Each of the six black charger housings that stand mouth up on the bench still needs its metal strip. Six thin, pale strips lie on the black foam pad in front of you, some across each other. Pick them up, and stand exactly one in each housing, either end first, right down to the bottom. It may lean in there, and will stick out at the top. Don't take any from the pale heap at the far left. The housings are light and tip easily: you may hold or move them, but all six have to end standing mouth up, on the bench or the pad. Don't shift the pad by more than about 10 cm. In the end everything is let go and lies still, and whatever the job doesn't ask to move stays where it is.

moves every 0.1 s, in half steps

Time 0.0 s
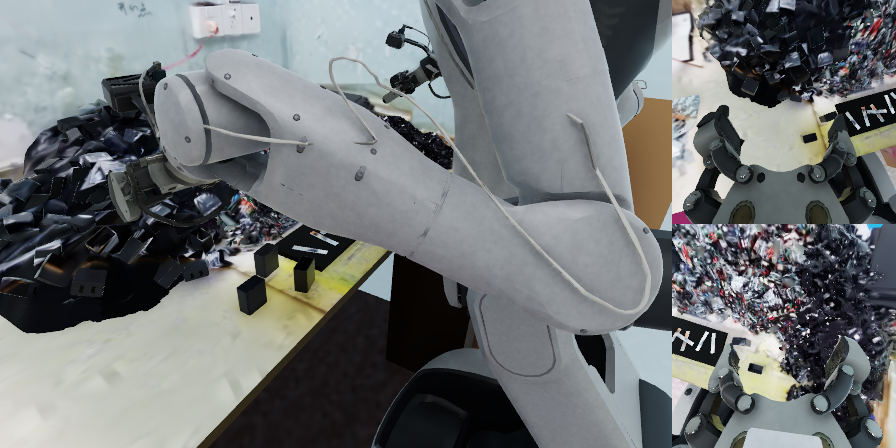C530 R529566524421557523528500596121e628555454 L441563381447559561575499567121e547551322

R500508479500484500500 L517510509500516500500
R498514457500468500500 L536520516500530500500
R501528448499466498500 L546536515500532500500
R501534441499468498500 L551544518500532500500
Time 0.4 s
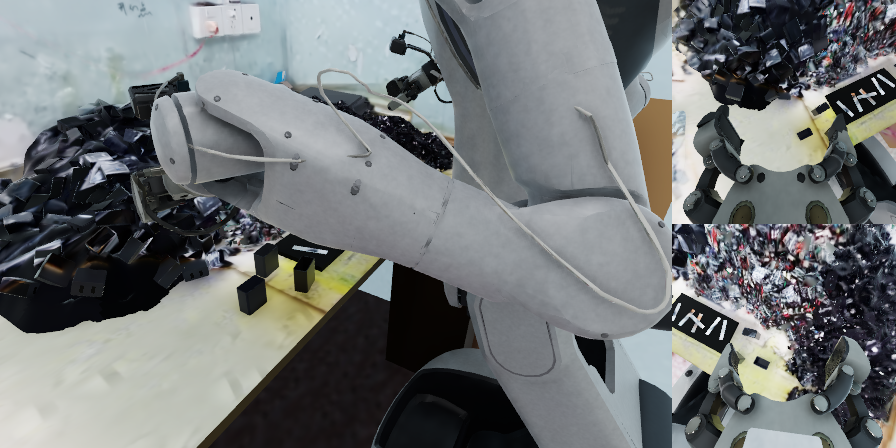C530 R529569515418557506508500600121e632553455 L448568385459558571587500550121e547549318

R500526458498478499500 L535534513499520498500e500474458
R500528456498476501500e533476521 L533534513499522498500e488470447
R497532449500470500500e538470530 L544542516498530499500
R505532461501478496500 L532534509497520497500
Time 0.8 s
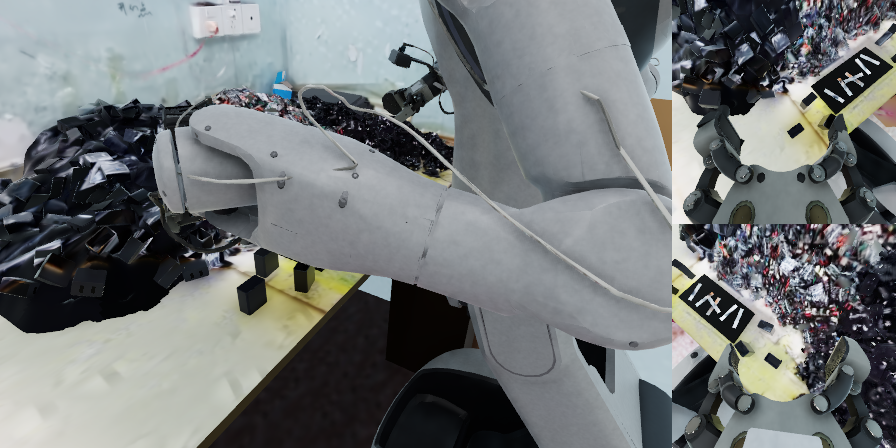C530 R528574506418557491490500599121e638549459 L455574388473558577594499534121e546544311

R502522470499480498500 L526524509498518499500e480474460
R499520467500478500500e527474540 L526524511500522500500e471468452
R500520471500480500500e531466547 L527530507498520499500
R505522475499484496500 L520522504498514499500
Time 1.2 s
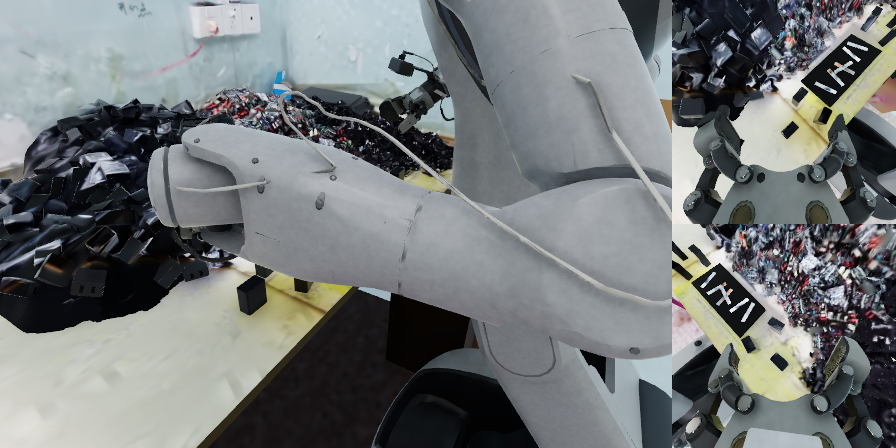C530 R528578500420556480476500597121e642545465 L460579390483558579598499521121e541540305

R503516480499486496500 L514514506500514500500e471474467
R499510484500486500500e517474543 L510510505501514502500e463466459
R499508488501488502500e521466550 L515516500498512499500
R505514488501488496500 L513512500499510498500
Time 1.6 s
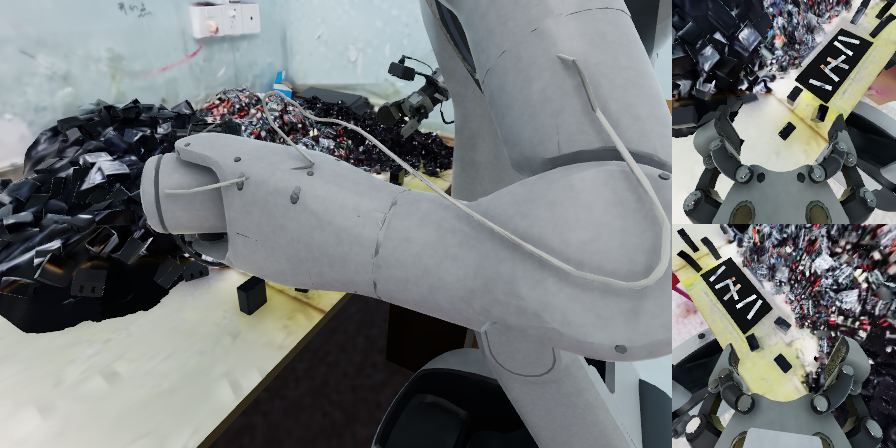C530 R528580497422556473468501595121e644540472 L463581391490558581599500513121e536536300

R503512489501490496500 L509508503500510500500e469474474
R501508489500490500500 L506508505500508500500e461466466
R499508490500490500500e511466545 L513514500498510499500
R498506494500494500500e516454554 L510510499498508499500
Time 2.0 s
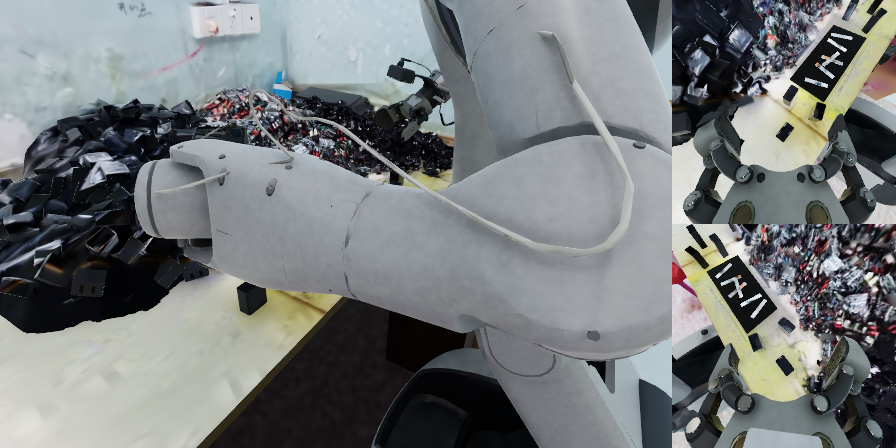C530 R528581495423556468462501593121e645537477 L464582392495558581600499507121e531532296

R507508494501494498500 L502504499e481480485
R505506496 L500500500e485482486
L506504498
L504502501
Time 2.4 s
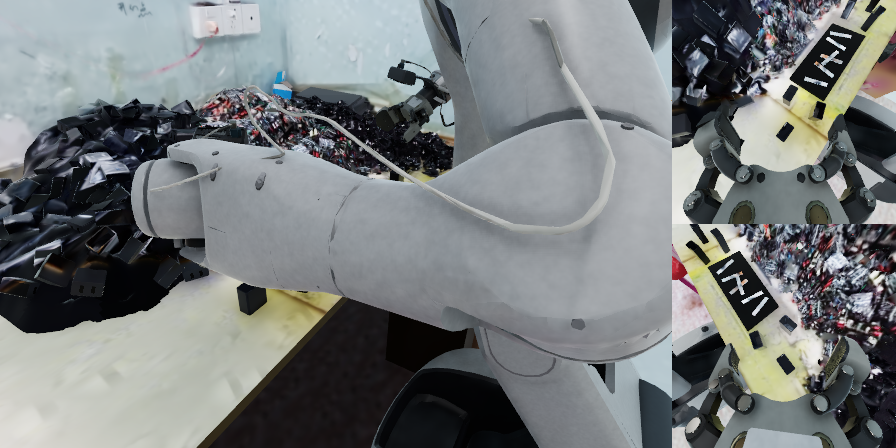C530 R528581495424557468461501592121e646534481 L464582392495558581600500506121e529530294

hold
hold
hold
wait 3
L513504517487510500482
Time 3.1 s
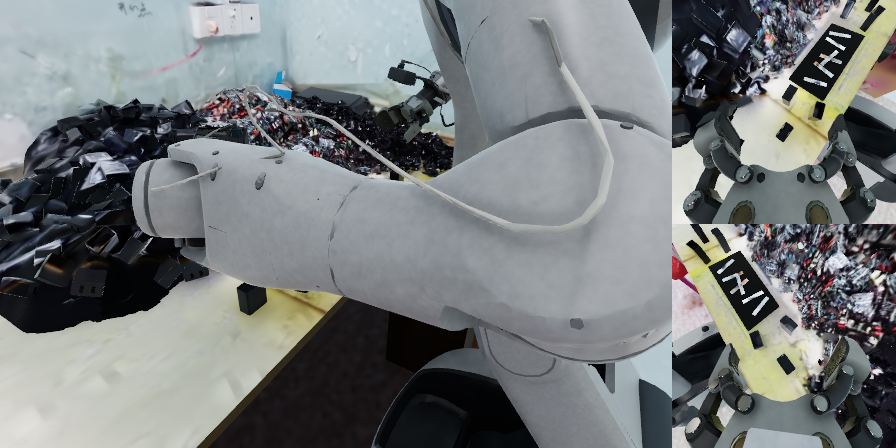C530 R528582495424557467461501592121e646534481 L465583392497560580600499505118e527530294

L525508534475522501482
L532506551476526503472e400470494
L536512558476524503481e400478507
L531512541482520503490
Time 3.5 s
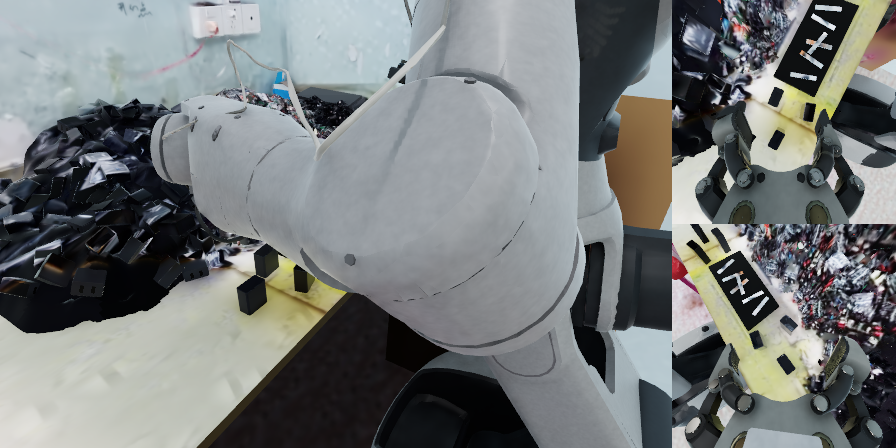C530 R528582495424557467461501592121e646534481 L471586401508573568599499489087e511527295

L528508546485520505481
L532516551478520504482
L525508549487518504489
L526508551487518506481
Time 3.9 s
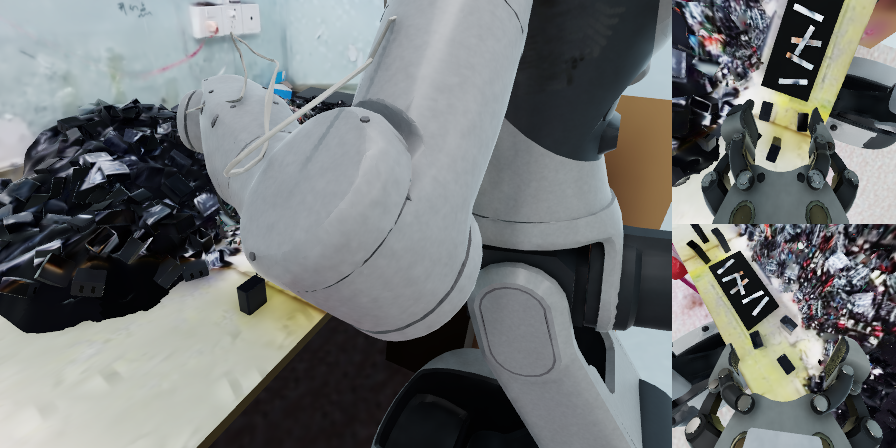C530 R528582495424557467461501592121e646534481 L478589410514582556597499476066e502532303

L530518554479520508482e456542569
L525508549487516504490e463532559
L523510549485518506481
L528520552480520510482
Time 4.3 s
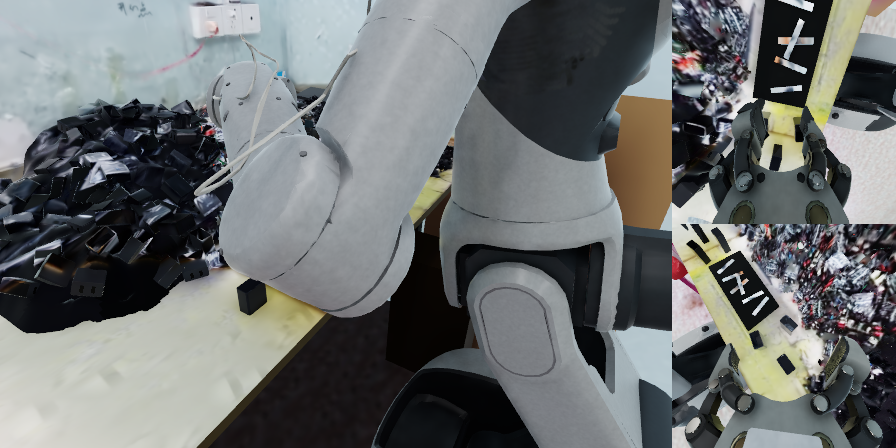C530 R528582495424557467461501592121e646534481 L484593418517590541593499464041e495539316

L527512550487516506490
L524514547486516508488e459508566
L528522552481520512489e452504585
L524514545486520510493
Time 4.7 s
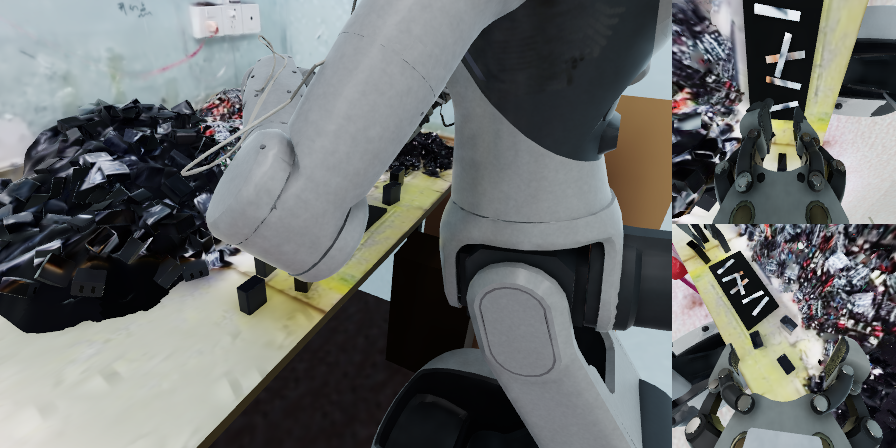C530 R528582495424557467461501592121e646534481 L490597428516595528588499452025e488543332

L524516545486518510500
L527524550481520514500e472500594
L526516546488518508500e466488577
L518518540487518512500
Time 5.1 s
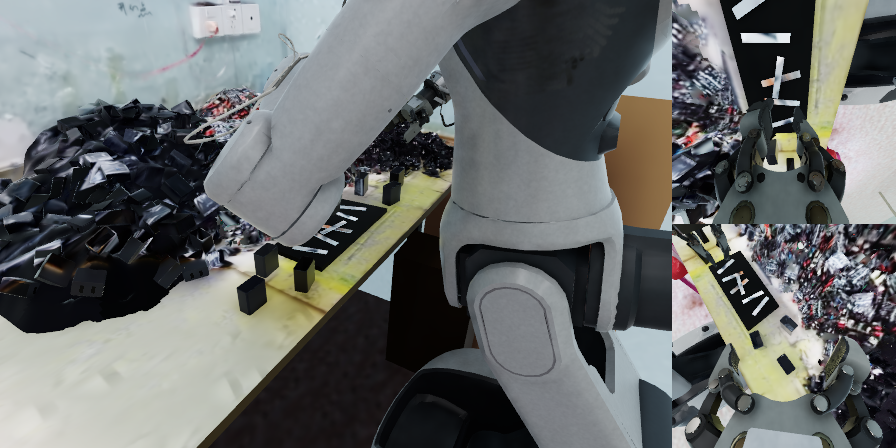C530 R528582495424557467461501592121e646534481 L496602436512598516581499442024e483543348

L518524540486516515500
L528520544486516510500e480480581
L509510524492510507500e471470550
L502508520494510508500
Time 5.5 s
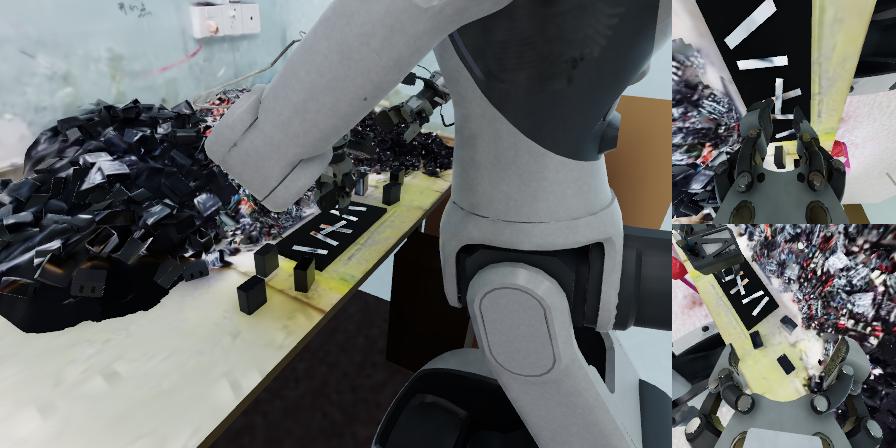C530 R528582495424557467461501592121e646534481 L500606442507600507576499435024e480540361

L503512518494508508500
L510512520494508508500e488478543
L505510517496506507500e480470539
L498506515496508507500
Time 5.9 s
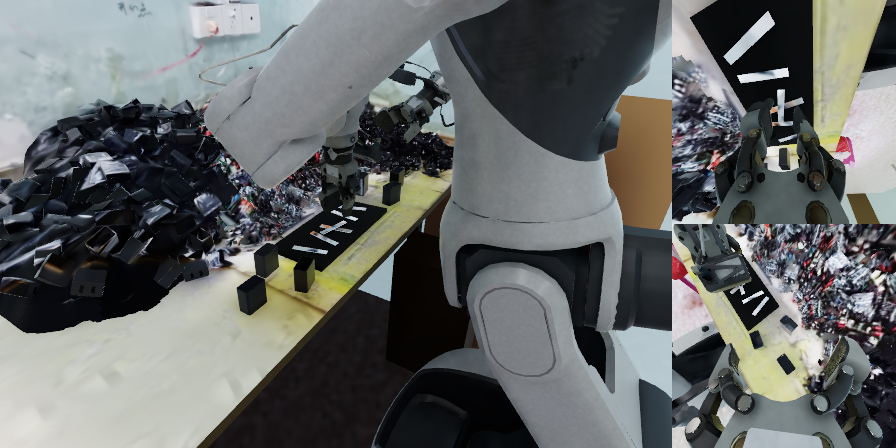C530 R528582495424557467461501592121e646534481 L502608445503600503573500431024e479537368

L501506510497506505500
L503504512497504503500
L501504512497504503500e482466532
L501504512497504505500e477458534
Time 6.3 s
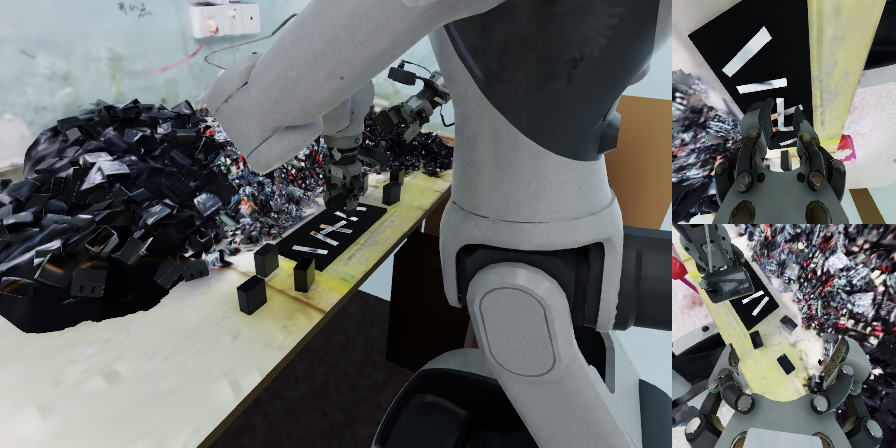C530 R528582495424557467461501592121e646534481 L504610447502600500570499429024e478534373

L492502509498504507500
L497500505
L499500502e494488508
L497498503e493490506
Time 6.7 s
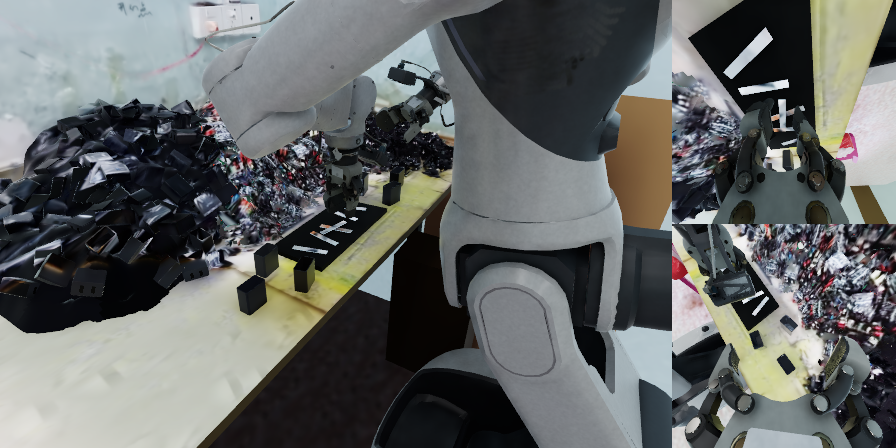C530 R528582495424557467461501592121e646534481 L504610448500600499570499428024e476531376

L495498504
L497498503
L497498503
L497498503
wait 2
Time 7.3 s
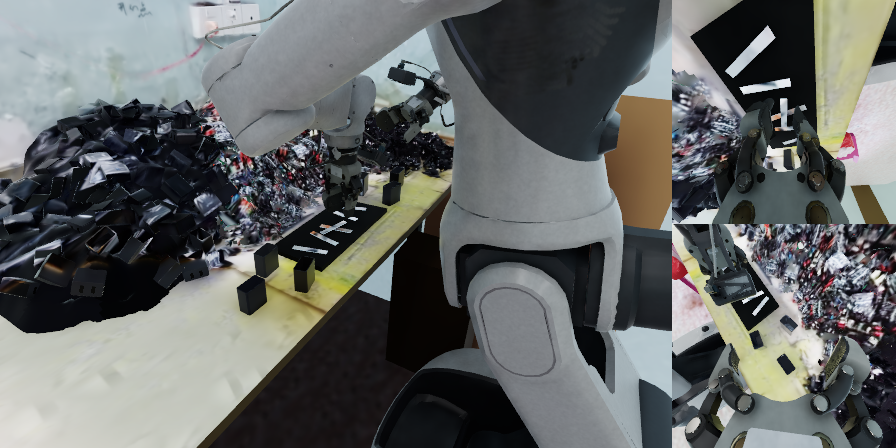C530 R528582495424557467461501592121e646534481 L503610448500600499570500428024e476531376

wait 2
L500514500
L500528500
L503532495e497490511
L505528494e494484514
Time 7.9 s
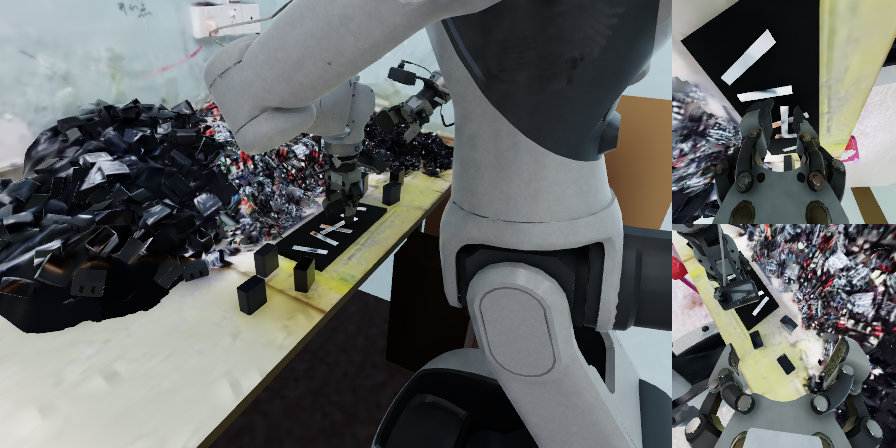C530 R528582495424557467461501592121e646534481 L503614448500600500570500428024e476531377

L497516497
L501512496
L501506498500502500475
L501504498500502500475e495490506
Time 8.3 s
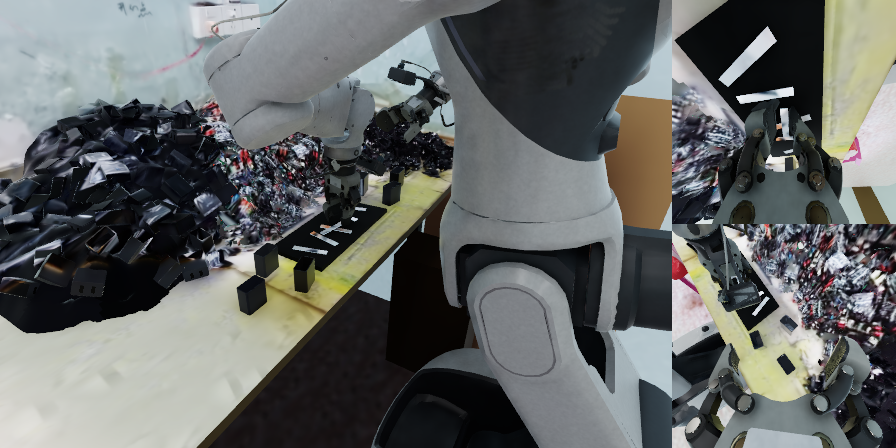C530 R528582495424557467461501592121e646534481 L503616448500600500569500428011e476529378

L501504498498500501488e495490506
L501502498498500501491
L501502498500500500491
L501502496500500500491
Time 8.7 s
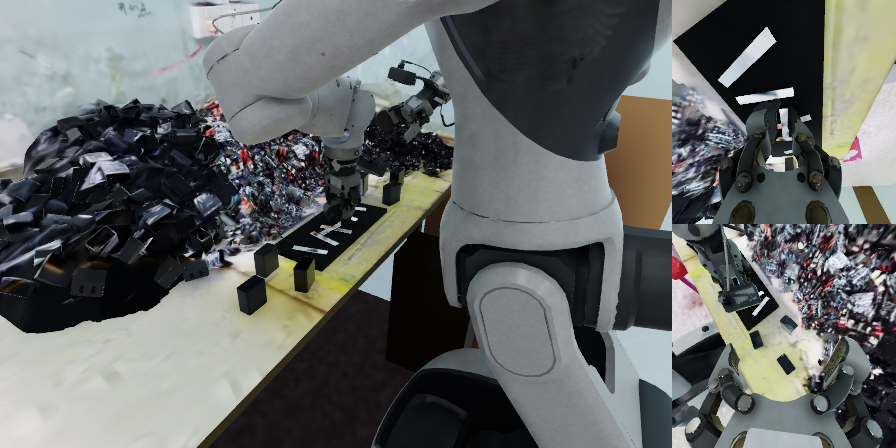C530 R528582495424557467461501592121e646534481 L503616448499600500569500428009e476528379

L501490496
L501476498
L501448502
L497426505e470450505
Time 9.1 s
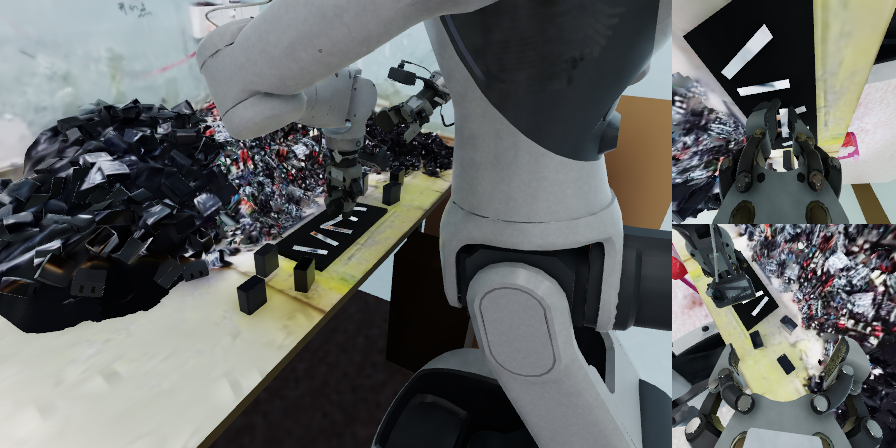C530 R528582495424557467461501592121e646534481 L504609447500600499569499428009e474526378

L497450505e477458507
L492482502
hold
hold
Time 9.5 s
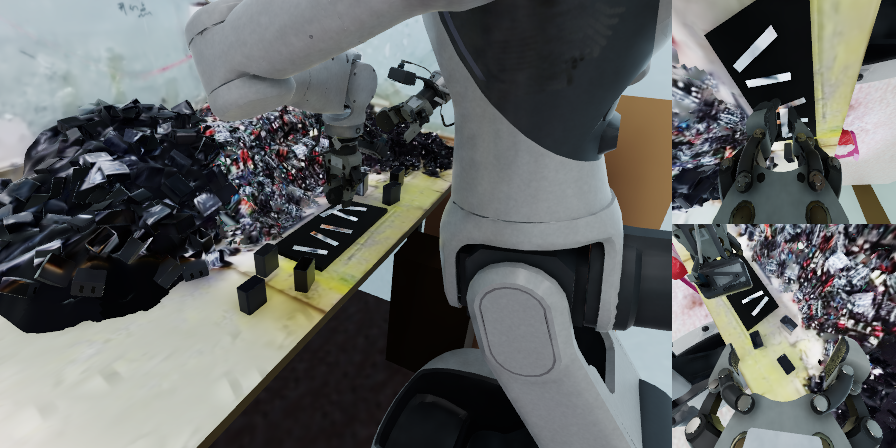C530 R528582495424557467461501592121e646534482 L503605448499600500569500428009e471521378

hold
R497502490503486495492 L498498492505496494491
R493504483505470488492 L495496485509494489491
R488508481509464487486e465450606 L488492474511494488491
R485512477511462488490e457442609 L491490469511494488491e473478443
